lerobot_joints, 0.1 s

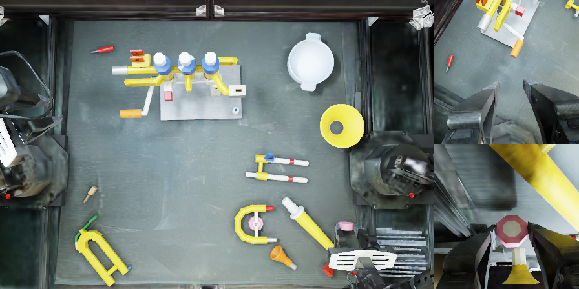R joints 66 7 42 -12 70 -15, -150 -354 34, 51 -1 -86, 0 100 -1, 36. L joints 25 -50 33 3 70 -8, 105 278 302, 29 -53 -80, -85 -52 4, 28. Camera 1 -5 857, 8 -2 -100, 0 -100 2
{"right_j1.pos": 65.7, "right_j2.pos": 7.2, "right_j3.pos": 42.1, "right_j4.pos": -12.4, "right_j5.pos": 69.5, "right_j6.pos": -15.4, "right_grip.pos": 57, "left_j1.pos": 25.0, "left_j2.pos": -50.0, "left_j3.pos": 32.7, "left_j4.pos": 3.0, "left_j5.pos": 69.7, "left_j6.pos": -8.0, "left_grip.pos": 46}

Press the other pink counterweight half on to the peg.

{"right_j1.pos": 65.0, "right_j2.pos": 4.4, "right_j3.pos": 40.0, "right_j4.pos": -12.5, "right_j5.pos": 71.1, "right_j6.pos": -15.9, "right_grip.pos": 0, "left_j1.pos": 18.9, "left_j2.pos": -47.2, "left_j3.pos": 35.0, "left_j4.pos": 2.3, "left_j5.pos": 64.6, "left_j6.pos": -10.7, "left_grip.pos": 46}
